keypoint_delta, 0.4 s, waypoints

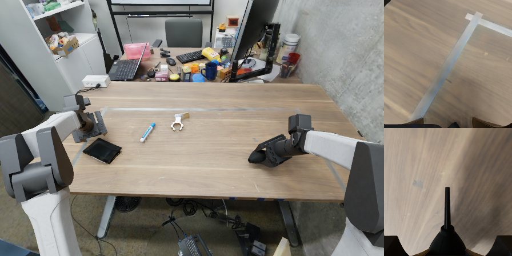R 253 589 406, -21 86 47, 38 52 -77, 40. L -434 610 524, -28 78 56, 89 0 45, 74. Camera 633, 0 72 69, 100 0 0

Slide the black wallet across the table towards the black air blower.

R555486467496450533490437597 L500505500500504496500502496
